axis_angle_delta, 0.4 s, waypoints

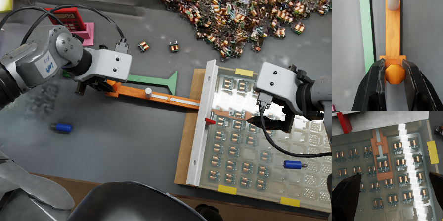R 332 -58 87, -9 53 -84, 99 15 -1, 79. L 236 211 53, 11 -42 -90, -96 -29 2, 18. Camera 100 17 724, 20 11 -97, 47 -88 0

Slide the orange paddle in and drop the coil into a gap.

right position: 0.0 0.0 0.0; rotation: 0.12 -0.16 0.98 0.4; gripper: 8.0
left position: 0.7 -0.1 0.0; rotation: -0.47 -0.87 -0.15 0.9; gripper: 0.0
